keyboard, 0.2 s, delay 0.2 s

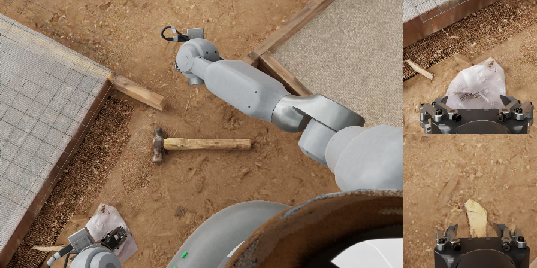R -22 1208 632, -5 90 43, 99 0 12, 67. L -256 1183 120, -19 94 29, 83 0 55, 97. Camera 1247, 0 95 33, 100 0 0

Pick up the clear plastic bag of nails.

R> f3 w2 x1 L> a3 f3 w2
